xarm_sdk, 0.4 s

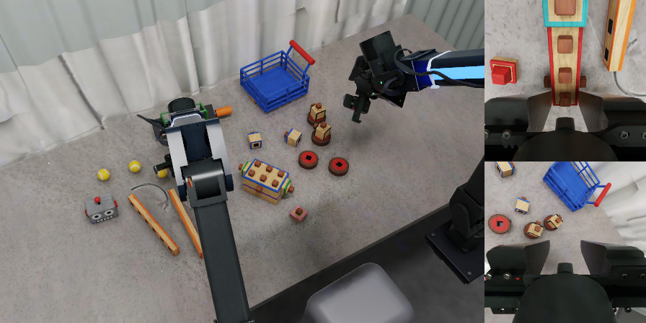R 406 -269 219, 63 -8 -77, 54 -66 51, 45. L 501 121 51, 24 -2 -97, 10 100 0, 31. Camera -169 354 1037, 51 -29 -81, -51 -86 -1
right.set_servo_cartesian([405.6, -269.2, 219.1, 146.4, -22.2, 53.4])
right.set_gripper_position(459)
left.set_servo_cartesian([501.0, 121.4, 50.8, 179.7, 14.1, 174.3])
left.set_gripper_position(316)

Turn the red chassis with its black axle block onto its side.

right.set_servo_cartesian([413.8, -262.5, 218.6, 145.0, -22.7, 57.4])
right.set_gripper_position(463)
left.set_servo_cartesian([500.1, 121.2, 55.9, 179.7, 13.8, 174.3])
left.set_gripper_position(0)
